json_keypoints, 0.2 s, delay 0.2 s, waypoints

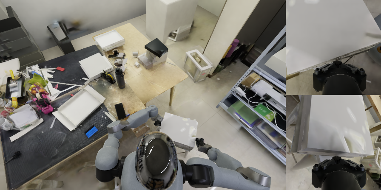R 365 -423 -113, 66 21 -72, 75 -24 62, 0. L 463 -102 -109, -4 -34 -94, -82 56 -16, 0. Camera -92 35 1283, 55 4 -84, 6 -100 0
{"right": {"points": [285.5, -448.3, -26.9, 357.4, -420.6, -119.5, 372.3, -425.4, -107.1]}, "left": {"points": [468.5, -61.2, 3.8, 455.0, -96.8, -110.4, 471.3, -107.9, -107.2]}}

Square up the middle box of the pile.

{"right": {"points": [284.6, -430.4, -27.2, 357.3, -397.8, -117.5, 372.2, -402.8, -105.1]}, "left": {"points": [462.8, -77.3, 6.2, 448.7, -116.4, -106.8, 464.7, -127.8, -103.1]}}
